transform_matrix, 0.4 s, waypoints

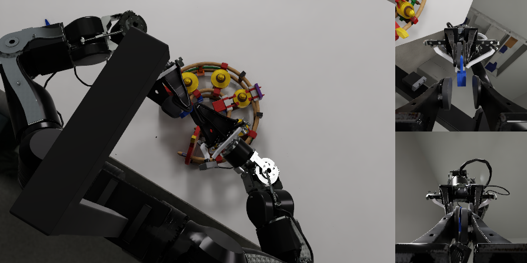R 249 29 249, 13 92 38, -39 40 -83, 3. L 227 51 269, -35 -90 -27, 39 -40 83, 32. Camera 38 -107 1193, 18 11 -98, 53 -85 0
right matrix: 0.911 -0.392 0.130 0.249 0.041 0.398 0.916 0.029 -0.411 -0.829 0.378 0.249; gripper: 0.003
left matrix: 0.854 0.386 -0.348 0.227 -0.187 -0.397 -0.899 0.051 -0.485 0.833 -0.267 0.269; gripper: 0.032

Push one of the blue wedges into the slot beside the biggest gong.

right matrix: 0.911 -0.390 0.133 0.251 0.038 0.400 0.916 0.028 -0.410 -0.829 0.379 0.250; gripper: 0.000
left matrix: 0.848 0.390 -0.360 0.225 -0.197 -0.399 -0.895 0.049 -0.493 0.830 -0.262 0.269; gripper: 0.000
